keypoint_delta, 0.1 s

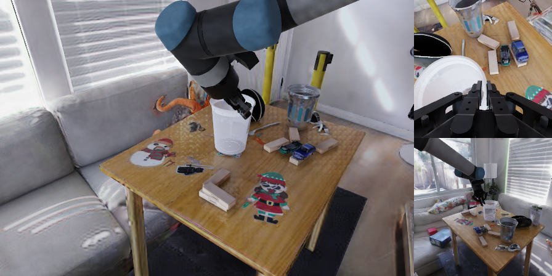R 89 293 612, 49 76 42, 49 16 -86, 7. Camera 431, 0 52 86, 100 0 0

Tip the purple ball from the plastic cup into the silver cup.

R499504498504501495497498507
